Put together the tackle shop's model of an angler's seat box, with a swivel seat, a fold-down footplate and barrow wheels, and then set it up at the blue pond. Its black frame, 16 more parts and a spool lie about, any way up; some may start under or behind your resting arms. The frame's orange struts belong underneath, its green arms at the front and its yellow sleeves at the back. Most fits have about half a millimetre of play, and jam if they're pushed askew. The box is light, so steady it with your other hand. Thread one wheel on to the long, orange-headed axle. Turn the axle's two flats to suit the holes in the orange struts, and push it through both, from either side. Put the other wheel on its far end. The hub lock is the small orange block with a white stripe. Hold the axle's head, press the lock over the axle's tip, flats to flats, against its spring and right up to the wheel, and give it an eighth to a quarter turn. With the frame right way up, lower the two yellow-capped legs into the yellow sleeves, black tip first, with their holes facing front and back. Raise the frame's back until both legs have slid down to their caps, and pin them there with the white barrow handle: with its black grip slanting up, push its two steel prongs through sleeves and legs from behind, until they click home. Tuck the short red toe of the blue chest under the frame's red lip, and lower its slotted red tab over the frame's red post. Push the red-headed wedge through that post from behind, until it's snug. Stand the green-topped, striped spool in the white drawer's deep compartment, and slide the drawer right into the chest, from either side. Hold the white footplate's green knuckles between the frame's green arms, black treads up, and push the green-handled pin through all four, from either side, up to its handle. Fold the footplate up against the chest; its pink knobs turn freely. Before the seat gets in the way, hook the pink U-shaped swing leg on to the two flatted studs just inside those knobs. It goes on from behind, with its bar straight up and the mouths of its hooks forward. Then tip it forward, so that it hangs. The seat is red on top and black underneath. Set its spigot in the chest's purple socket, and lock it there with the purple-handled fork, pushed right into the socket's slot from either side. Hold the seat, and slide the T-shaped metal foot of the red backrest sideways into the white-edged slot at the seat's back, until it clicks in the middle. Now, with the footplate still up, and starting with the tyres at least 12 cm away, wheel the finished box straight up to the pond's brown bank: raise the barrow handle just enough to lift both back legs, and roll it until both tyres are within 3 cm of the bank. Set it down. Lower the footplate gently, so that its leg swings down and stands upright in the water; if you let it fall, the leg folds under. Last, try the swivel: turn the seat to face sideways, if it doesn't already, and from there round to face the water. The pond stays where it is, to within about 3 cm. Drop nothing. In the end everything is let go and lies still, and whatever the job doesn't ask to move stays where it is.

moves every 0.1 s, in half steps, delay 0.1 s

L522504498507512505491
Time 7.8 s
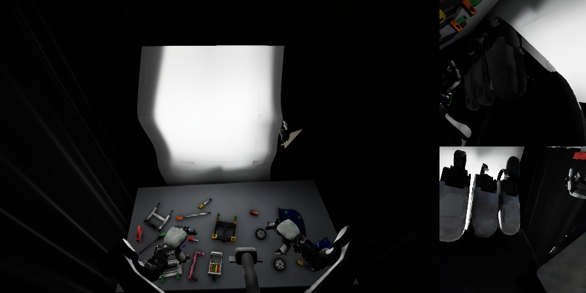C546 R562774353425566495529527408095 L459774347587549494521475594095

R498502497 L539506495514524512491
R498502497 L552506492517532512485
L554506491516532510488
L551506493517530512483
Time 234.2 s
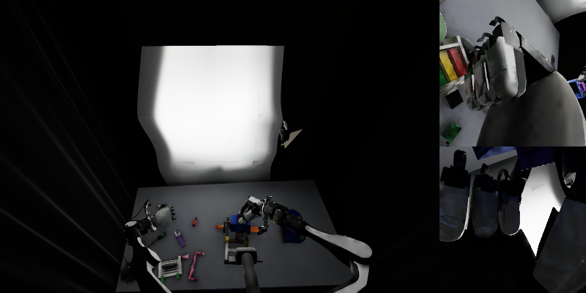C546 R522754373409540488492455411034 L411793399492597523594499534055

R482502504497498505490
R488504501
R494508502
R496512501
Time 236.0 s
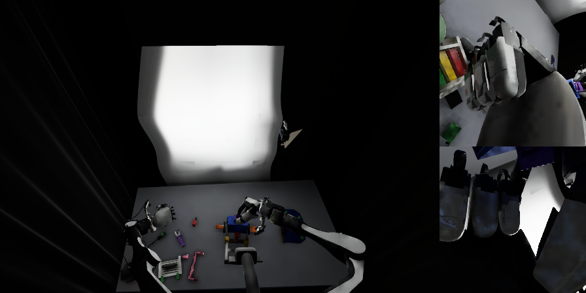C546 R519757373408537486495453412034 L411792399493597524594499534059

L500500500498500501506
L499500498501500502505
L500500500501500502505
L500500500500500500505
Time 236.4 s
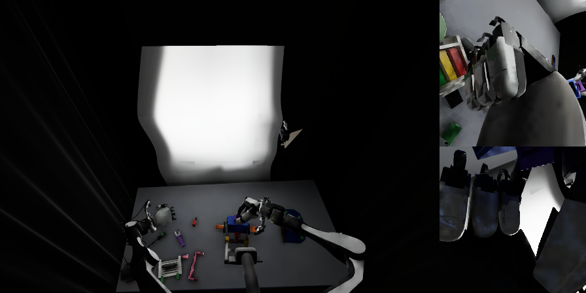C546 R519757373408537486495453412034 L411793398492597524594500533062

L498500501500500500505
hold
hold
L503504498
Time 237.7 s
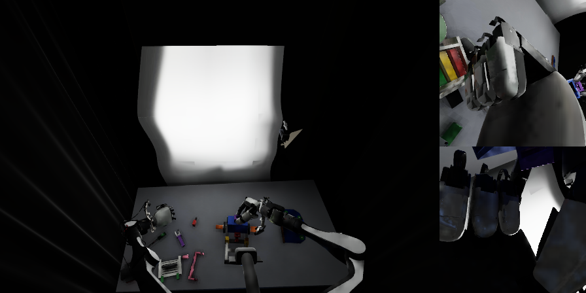C546 R519757373408537486495453412034 L411792398492597523594500534062

L501424489496496495500
L515426480493488491500
L532436472490482485500
L533464471490486487500
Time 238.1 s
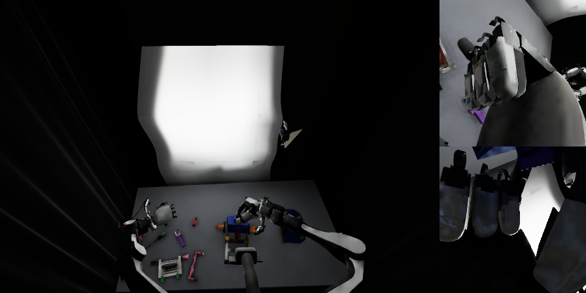C546 R519757373408537486495453412034 L415783395497598519592496538062

L541482465489488486495
L550488460488484484495
L550490463488484484500
L551488465488484484489
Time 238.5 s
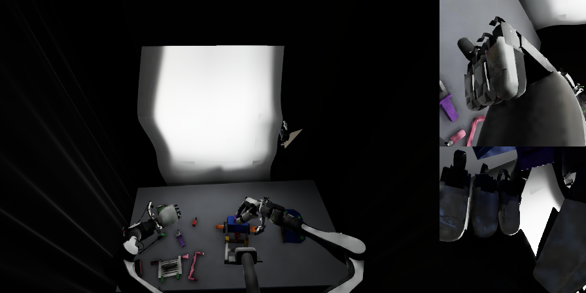C546 R519757373408537486495453412034 L425781388506599510588490547062

L551488462486482483490
L547488466490486485493
L551490462489486483488
L555490459486482483489
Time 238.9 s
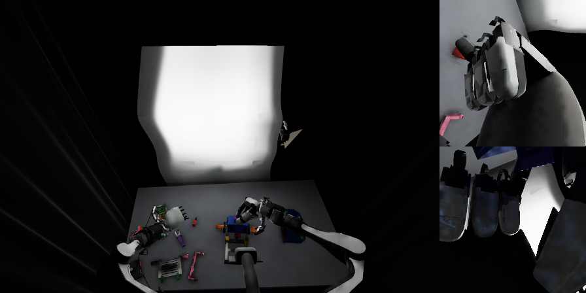C546 R519757373408537486495453412034 L433779382515599505582485556054

L551490465488484484492
L553492463488486484488
L555492459486484483490
L551492462488486484492
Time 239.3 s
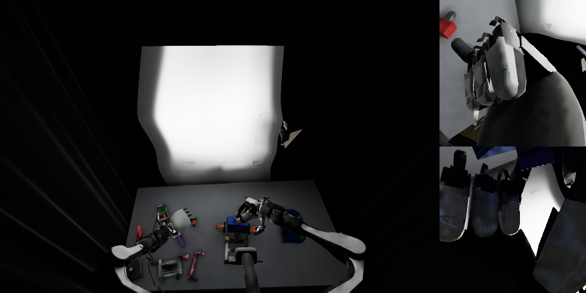C546 R519757373408537486495453412034 L445778374527596498572481566039

L553492461486484483500
L556492461485482481500
L553492463488486482500
L554492462488486482500
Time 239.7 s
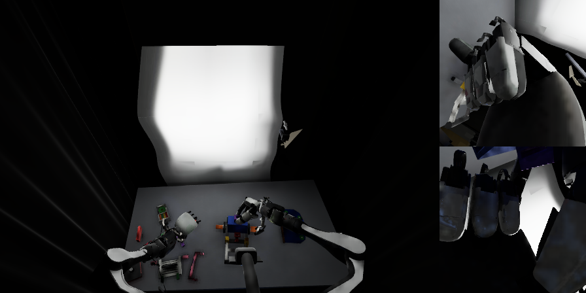C546 R519757373408537486495453412034 L455777367539592493563479575035

L556492458486484483500
L554492462486484483500
L557494460485486481500
L559494458485484481500
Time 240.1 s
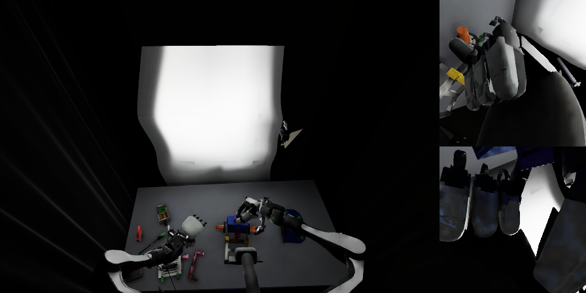C546 R519757373408537486495453412034 L464776360548587491554479582035

L557494460486486483500
L562494459487486480500
L565494456485484478500
L560494460487486480500
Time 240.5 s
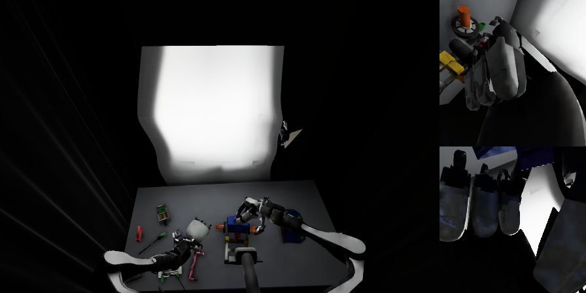C546 R519757373408537486495453412034 L475775352559580490541481589035

L560494460485486481500
L562492459487484480500
L560492460487486480500
L561494457485486481500
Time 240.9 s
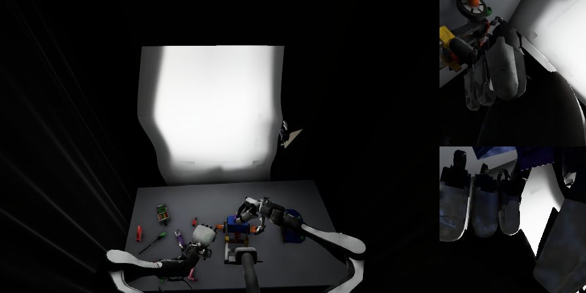C546 R519757373408537486495453412034 L486774345570571490529485594035

L563494458485484481500
L560494460488486482500
L560494460488488482500
L554494462488488484500
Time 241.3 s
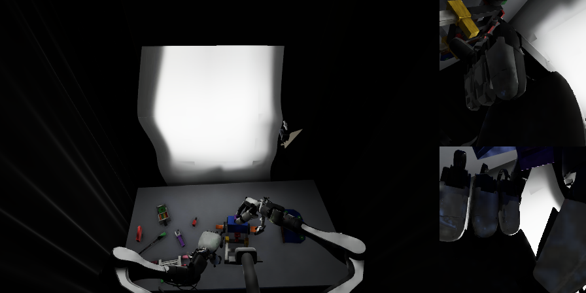C546 R519757373408537486495453412034 L496773338578562492518490598035

L551494465488488484500
L542496472492492486500
L534504481495494491500
L526510487496496495500
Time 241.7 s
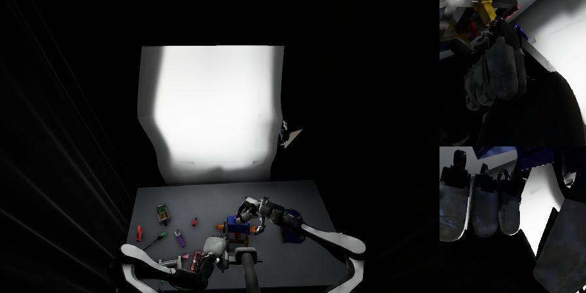C546 R519757373408537486495453412034 L504772333584554494510495599035

L524512489
L518510491498500497500
L513510494
L512510496499498498500
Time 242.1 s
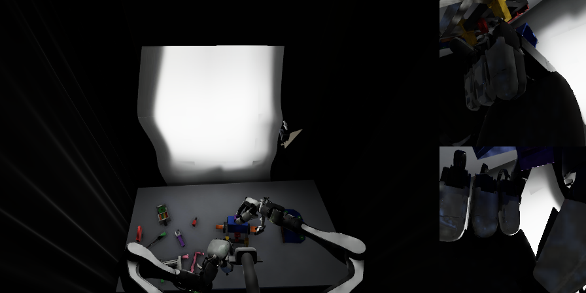C546 R519757373408537486495453412034 L509774330585552494509497600035

L515508496
L513508494498498497500
L509506495
L504504499
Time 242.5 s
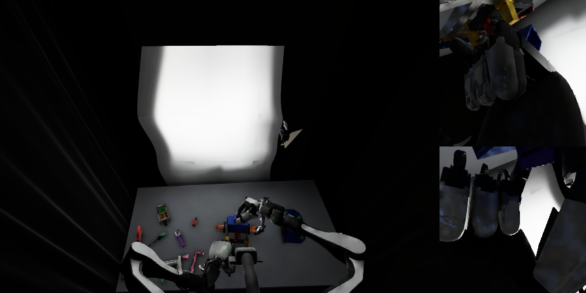C546 R519757373408537486495453412034 L511776329586550494508498600035

hold
hold
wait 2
R500506500 L507510502
R498510501 L511518501
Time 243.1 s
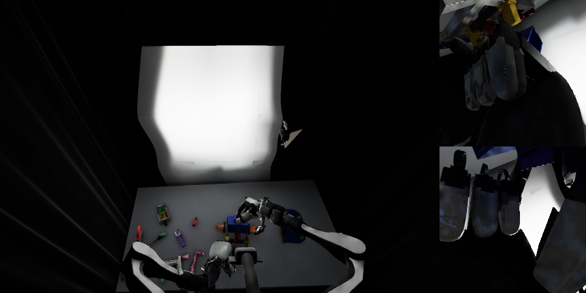C546 R519757374408537486495453412034 L511776329586550495507498600035

R500512500502500499490 L514520499
R500512497 L513516497
R500510497 L510512497
R500512497 L509512498
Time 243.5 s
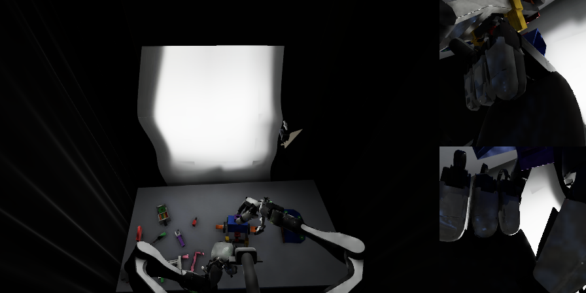C546 R520759374408537487494454411034 L513779329586550495507498600035

R498516497 L509514498
R499518498 L510514500
R500514497 L509510498
R500508497 L506504498
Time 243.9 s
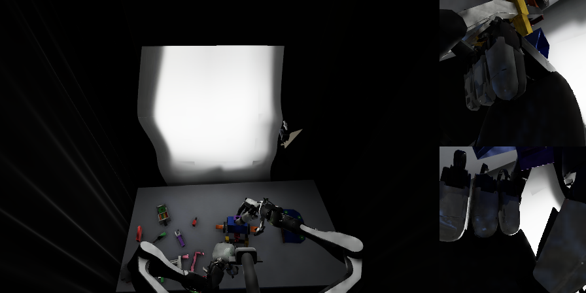C546 R519761374408537487494454411034 L515782329586551495507498600035

R499504498
hold
hold
hold
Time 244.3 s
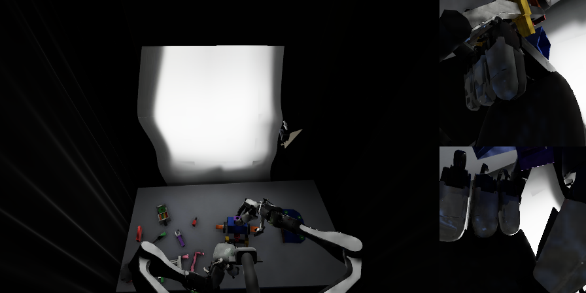C546 R519761374408537487494454412034 L515782329586550495507498600035

hold
hold
L500500500500500500467
L500500500500500500467
L500500500500500500481
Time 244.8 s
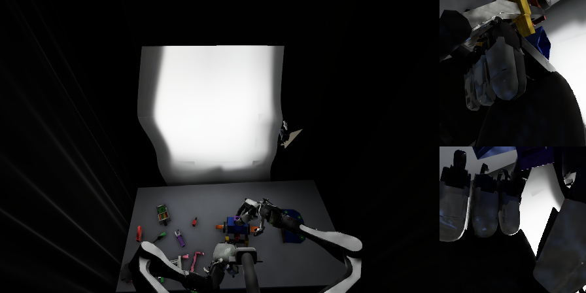C546 R519761374408537487494454411034 L515782329586550495507498600019

L500500500500500500488
L500500500500500500488
L500500500501500502488
hold
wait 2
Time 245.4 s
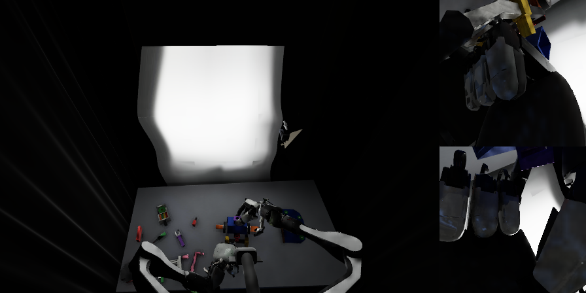C546 R519761374408537487494454412034 L516782329586550495507498600016

hold
R500506500
R500510500501498502490
R500512500
R500512500
